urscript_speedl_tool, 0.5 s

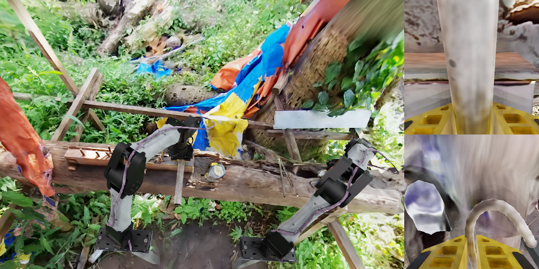R 592 927 395, 2 100 -7, 0 -7 -100, 7. L -70 893 470, 0 100 3, 100 0 -4, 26. Camera 971, 2 83 56, 100 -2 0

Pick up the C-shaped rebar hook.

speedl(in_tool([0.000, 0.000, 0.001, -0.01, -0.01, 0.01]), a=5) # right
rq_move(255) # right
speedl(in_tool([0.000, 0.000, 0.000, 0.00, 0.00, 0.00]), a=5) # left
rq_move(255) # left
